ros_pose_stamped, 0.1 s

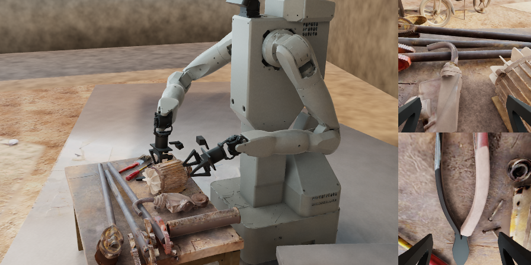R 500 -27 59, 9 2 -100, -16 99 1, 67. L 451 237 148, 93 -2 -37, -2 -100 1, 89. Camera 959 1764 889, -32 -88 -34, -94 34 0
right_pose: {position: {x: 0.5000, y: -0.0268, z: 0.0589}, orientation: {x: -0.078, y: 0.996, z: 0.007, w: 0.046}}
right_gripper: {position: 0.0673}
left_pose: {position: {x: 0.4511, y: 0.2365, z: 0.1477}, orientation: {x: 0.827, y: -0.004, z: 0.562, w: 0.007}}
left_gripper: {position: 0.0888}

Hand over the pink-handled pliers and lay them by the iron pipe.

right_pose: {position: {x: 0.5012, y: -0.0279, z: 0.0583}, orientation: {x: -0.080, y: 0.996, z: 0.007, w: 0.045}}
right_gripper: {position: 0.0683}
left_pose: {position: {x: 0.4511, y: 0.2375, z: 0.1507}, orientation: {x: 0.827, y: -0.004, z: 0.562, w: 0.007}}
